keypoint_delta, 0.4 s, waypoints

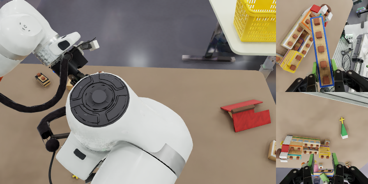R -87 534 257, -12 95 29, -98 -6 -21, 43. L -131 577 431, 60 72 -36, 50 -68 -53, 32. Camera 778, 0 78 62, 100 0 0

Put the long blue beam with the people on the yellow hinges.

R498499497506502497496501498 L501492493474538535511489510
